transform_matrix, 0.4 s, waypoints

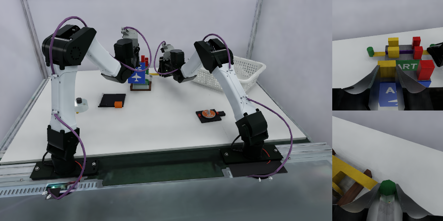R 624 -54 54, 91 38 -14, 38 -92 0, 22. L 480 90 192, 100 -7 3, -7 -100 -4, 24. Camera -575 52 607, 82 -9 -56, -11 -99 0
right matrix: 0.128 0.384 0.914 0.624 0.052 -0.923 0.380 -0.054 0.990 -0.001 -0.138 0.054; gripper: 0.022
left matrix: -0.032 -0.073 0.997 0.480 -0.042 -0.996 -0.075 0.090 0.999 -0.044 0.029 0.192; gripper: 0.024

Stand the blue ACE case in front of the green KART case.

right matrix: 0.127 0.379 0.917 0.624 0.058 -0.925 0.375 -0.054 0.990 0.006 -0.139 0.055; gripper: 0.000
left matrix: -0.152 -0.122 0.981 0.518 0.020 -0.992 -0.121 0.079 0.988 0.001 0.154 0.199; gripper: 0.000
